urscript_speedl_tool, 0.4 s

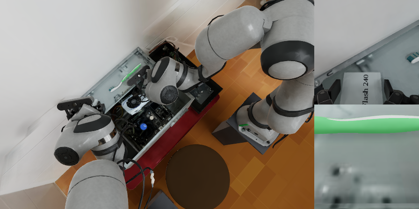R -98 941 348, -40 82 41, 72 0 70, 0. L -293 825 215, -12 77 63, 98 0 19, 79. Camera 997, 0 97 26, 100 0 0

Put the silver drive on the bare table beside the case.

speedl(in_tool([0.001, -0.002, -0.001, 0.00, -0.01, 0.00]), a=5) # right
rq_move(255) # right
speedl(in_tool([0.000, -0.002, 0.000, 0.01, 0.00, 0.00]), a=5) # left
rq_move(34) # left
